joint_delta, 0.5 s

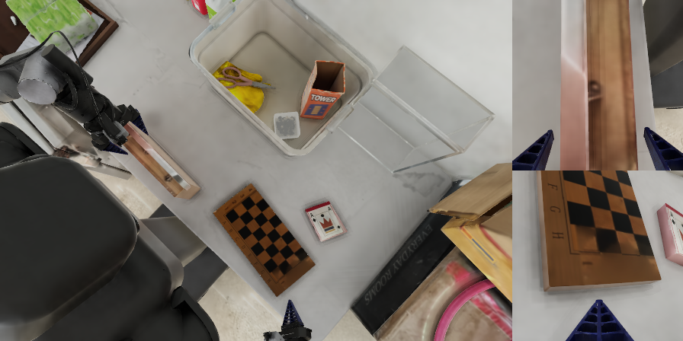R joints 34 -62 12 -62 16 -66 -93, 106 -441 61, 58 60 -56, 80 -29 52, 0. L joints 28 63 19 -143 90 78 152, 153 221 196, -1 -53 -85, -100 3 -1, 79. Camera 249 -168 1019, 10 9 -99, 68 -74 0

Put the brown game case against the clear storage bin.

L490492456517468490508459
